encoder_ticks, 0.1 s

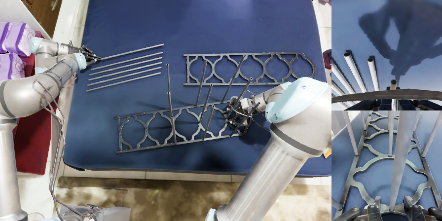R joints 66 -39 105 -127 -58 44, 537 -238 22, -17 65 -74, 97 25 0, 43. L joints 105 -17 60 -139 -137 83, 797 454 37, 25 -68 -68, 94 34 1, 8. Camera 157 -40 1104, 34 9 -94, 11 -99 -5
2803,1602,3244,604,1387,2543,43,3241,1860,2729,468,494,2990,8

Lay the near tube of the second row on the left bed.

2803,1602,3244,604,1387,2543,42,3240,1863,2730,469,492,2990,0
